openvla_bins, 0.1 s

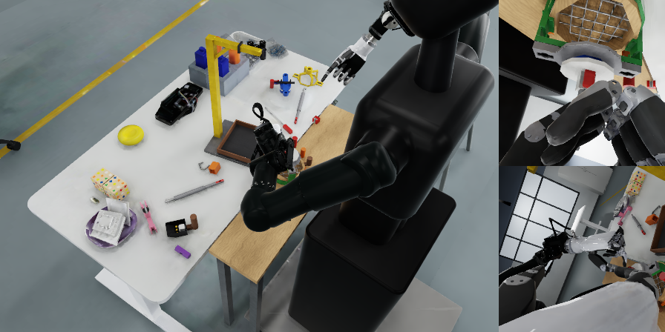R 251 -294 1336, -79 50 -35, -21 31 93, 75, tips -14 98 193, -13 194 199, -26 128 150, -48 134 143, -69 139 137. L 128 -64 1347, 77 25 58, -32 -64 70, 19, tips 57 135 191, 60 177 200, 60 135 146, 80 139 136, 101 145 128. Camera 1143, 0 -62 -78

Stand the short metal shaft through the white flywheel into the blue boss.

128 128 128 128 128 128 208 128 128 128 128 128 128 128 128 128 128 128 128 128 128 128 128 128 128 128 123 120 64 128 128 128 128 128 128 128 128 128 128 128 128 128 128 128
